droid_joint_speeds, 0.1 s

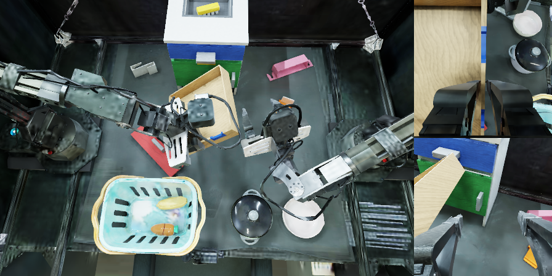R joints 30 4 25 -73 96 116, 31 -109 240, 94 28 -21, 31 -94 13, 64. L joints -11 -6 17 12 41 -29, -56 27 210, 2 -60 -80, -98 -15 10, 5. Camera -244 3 777, 34 2 -94, 3 -100 -1

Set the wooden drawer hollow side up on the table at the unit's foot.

[0.00, 0.00, 0.00, 0.00, 0.00, 0.00, 0.00, 0.16, 0.43, -0.26, -0.40, 0.43, 0.64, 1.00]
